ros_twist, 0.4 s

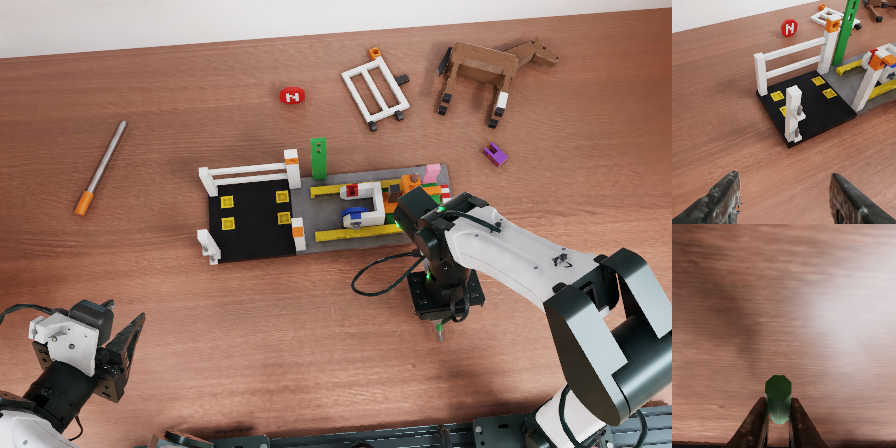R 187 -123 42, -32 -3 -95, 6 -100 1, 9. L 190 308 218, 80 -40 -45, -44 -90 1, 40. Camera 49 61 910, 33 -4 -94, -8 -100 1

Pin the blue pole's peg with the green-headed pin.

right_twist: {linear: {x: 0.094, y: 0.059, z: 0.050}, angular: {x: -0.03, y: -0.66, z: 0.20}}
right_gripper: {position: 0.000}
left_twist: {linear: {x: 0.000, y: 0.000, z: 0.000}, angular: {x: 0.00, y: 0.00, z: 0.00}}
left_gripper: {position: 0.040}
